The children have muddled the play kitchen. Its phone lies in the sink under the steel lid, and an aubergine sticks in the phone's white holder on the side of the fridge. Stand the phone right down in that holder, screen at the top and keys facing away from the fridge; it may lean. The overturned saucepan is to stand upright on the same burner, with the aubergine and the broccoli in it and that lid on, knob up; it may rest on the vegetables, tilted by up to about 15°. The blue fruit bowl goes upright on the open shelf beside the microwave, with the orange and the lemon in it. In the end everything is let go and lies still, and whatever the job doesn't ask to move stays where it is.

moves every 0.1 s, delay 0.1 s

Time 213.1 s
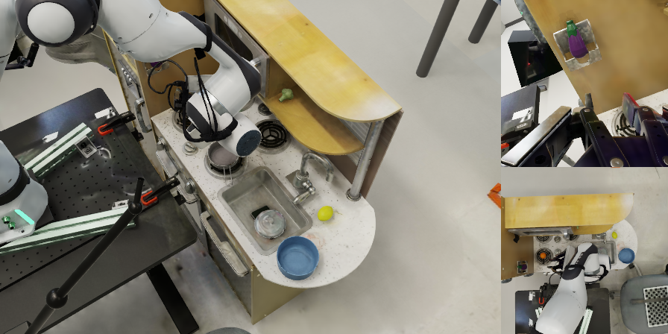C557 R448760481450539577586532540038e410638426

R465475530511495486500
R466475528511495487500
R472479519509498491500
R475481515508499493500
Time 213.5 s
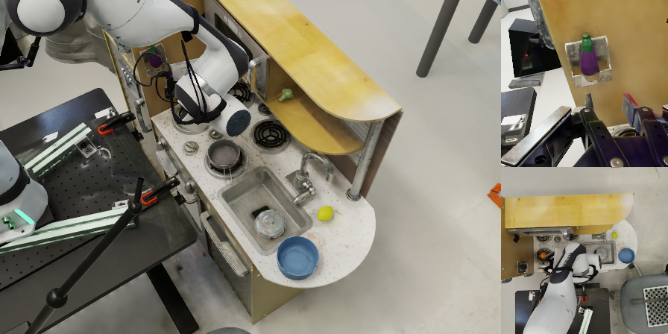C557 R441757490448539576585517549038e405634428

R477482512508499494500
R478483511507499494500
R479484511506499495500
R480485510506500495500
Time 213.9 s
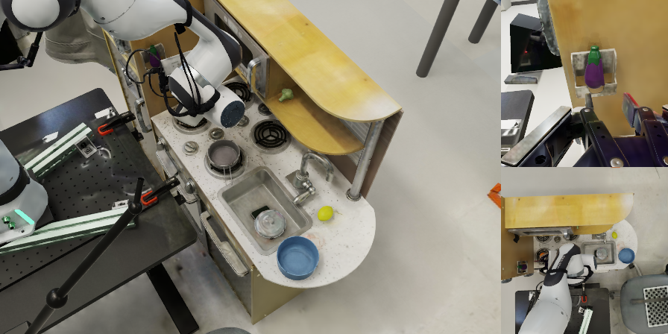C557 R438755494447539576584509554038e403632428

R481485509505500496500
R482486508505501496500
R482486507505501497500
R482486507505501497500
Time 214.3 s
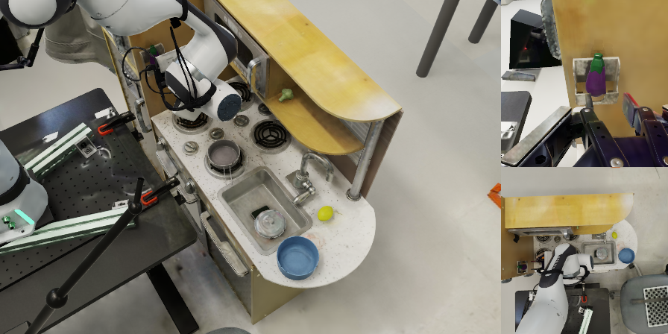C557 R436754497447540575583504556038e401631429

R483487505505501498500
R485488503504502499500
R487488501503502499500
R488489500503502500500
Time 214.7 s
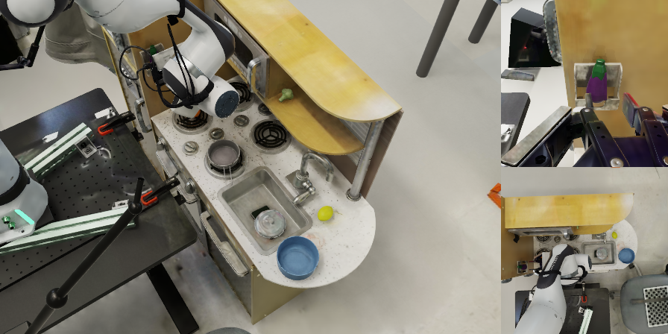C557 R434753499447539575582502557038e400631429

R488489500503502500500
R488489500503502500500
R488490499503502500500
R490493498
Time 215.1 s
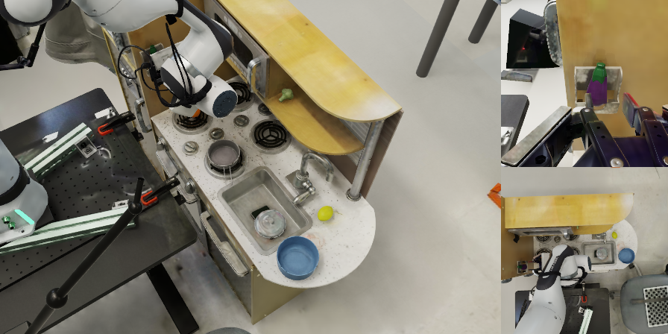C557 R433751499448538576583500557038e399630428

R494497498
R497500498
hold
R502502500
